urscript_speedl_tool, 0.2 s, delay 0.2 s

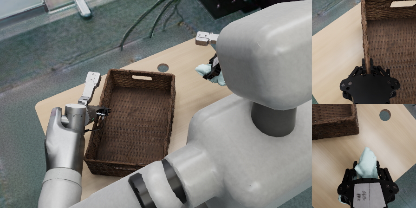R 177 954 747, -48 87 12, 23 -1 97, 43. L -215 994 614, 11 77 63, 99 0 -17, 9. Camera 1100, -1 84 54, 100 2 0

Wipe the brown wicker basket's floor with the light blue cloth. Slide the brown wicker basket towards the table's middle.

speedl(in_tool([0.071, -0.055, -0.111, -0.16, 0.10, 0.31]), a=5) # right
rq_move(254) # right
speedl(in_tool([0.073, 0.084, 0.060, -0.39, -0.01, 0.47]), a=5) # left
rq_move(255) # left
